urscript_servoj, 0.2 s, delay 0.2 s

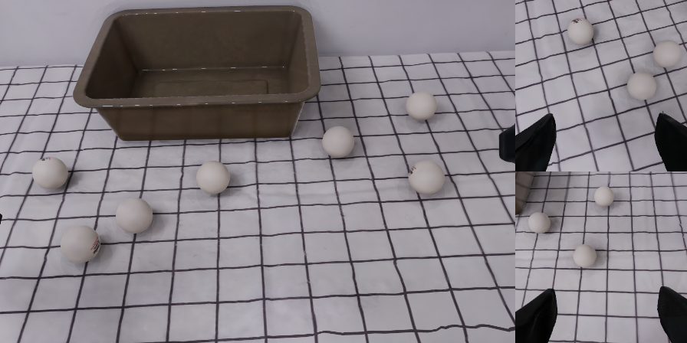R joints 5 55 -28 2 23 0, 266 -267 172, 68 8 -73, 8 -100 -3, 70. L joints -13 55 -23 -7 24 7, 232 237 134, 57 -14 -81, -25 -97 -1, 71. Camera -16 -33 443, 69 2 -73, 0 -100 -3
servoj([0.0813, 0.9591, -0.4818, 0.0332, 0.3961, -0.0036]) # right
rq_move(77) # right
servoj([-0.2273, 0.9672, -0.3965, -0.1255, 0.4220, 0.1262]) # left
rq_move(76) # left

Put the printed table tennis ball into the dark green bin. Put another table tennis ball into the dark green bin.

servoj([0.1361, 1.3448, -0.6909, 0.0178, 0.4343, -0.0087]) # right
rq_move(93) # right
servoj([-0.3384, 1.2965, -0.5466, -0.1098, 0.4153, 0.1038]) # left
rq_move(92) # left
